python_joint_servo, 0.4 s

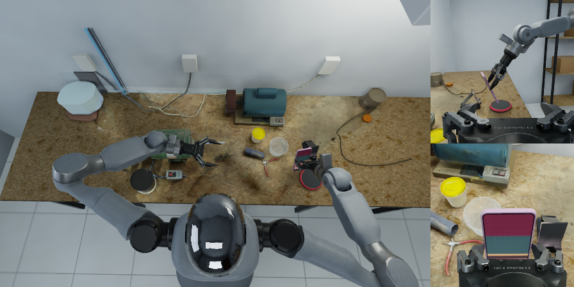R joints -156 20 105 122 81 -41 0, 382 -441 171, 58 11 -81, 18 -98 0, 76. L joints 144 30 -78 -109 -78 -22 43, 350 -17 300, -10 -98 -17, -99 10 0, 101. Camera -26 3 1336, 38 0 -92, 2 -100 0
right.servo_j([-2.729, 0.357, 1.827, 2.128, 1.418, -0.723, 0.006])
right.gripper.move(0.076)
left.servo_j([2.508, 0.515, -1.369, -1.907, -1.370, -0.379, 0.747])
left.gripper.move(0.101)

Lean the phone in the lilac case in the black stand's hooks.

right.servo_j([-2.733, 0.337, 1.818, 2.043, 1.370, -0.663, -0.075])
right.gripper.move(0.064)
left.servo_j([2.507, 0.514, -1.370, -1.908, -1.371, -0.379, 0.747])
left.gripper.move(0.102)
